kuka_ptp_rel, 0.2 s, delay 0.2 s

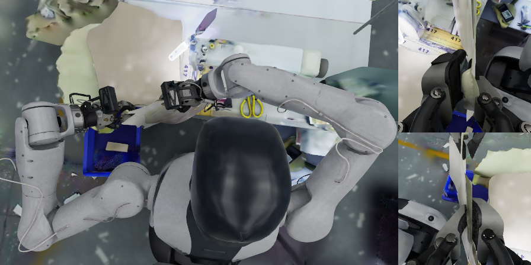R joints -136 76 156 -101 21 -35 9, 256 189 705, -32 83 -46, 93 36 0, 2. L joints -34 39 4 -132 -37 -56 -73, 220 283 685, 33 -78 -53, -92 -39 1, 1. Camera 121 60 1516, 7 2 -100, 14 -99 -1

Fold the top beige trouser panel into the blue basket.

R: PTP_REL {A1 0.24, A2 0.01, A3 0.10, A4 0.02, A5 0.44, A6 0.10, A7 0.48}
R: GRIP(36.0)
L: PTP_REL {A1 0.07, A2 0.00, A3 -0.01, A4 0.00, A5 -0.07, A6 -0.09, A7 0.27}
L: GRIP(0.0)
